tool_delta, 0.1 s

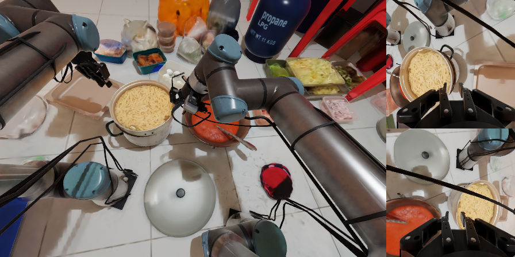R 7 509 350, -31 94 9, -92 -33 23, 36. L -306 518 457, 32 94 -10, -90 34 27, 36. Camera 773, 10 88 46, 99 -12 0

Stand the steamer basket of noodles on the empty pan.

R486510511498500504499 L500500501500500500499
